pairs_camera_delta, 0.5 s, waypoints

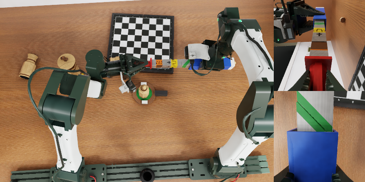R 237 -100 846, -27 27 92, 0 -96 28, 34. L 28 -99 838, 99 -16 6, -2 27 96, 20. Camera 895, -1 -33 -94

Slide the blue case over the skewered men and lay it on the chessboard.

R: position x=-119 y=+0 z=-2 rotation rx=+0.3 ry=-0.6 rz=+0.0 grip=-34 | L: position x=+0 y=+1 z=-1 rotation rx=+0.0 ry=+0.0 rz=+0.0 grip=-20
